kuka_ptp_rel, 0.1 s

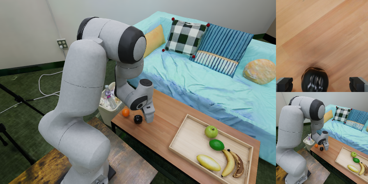R joints 11 31 -2 -146 16 177 68, 428 41 105, 2 0 -100, -51 -86 -1, 77. Camera -42 -296 901, 53 45 -72, 66 -75 2

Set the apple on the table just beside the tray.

PTP_REL {A1 -2.98, A2 1.00, A3 -0.28, A4 2.66, A5 -1.16, A6 -1.61, A7 -3.08}
GRIP(77.6)
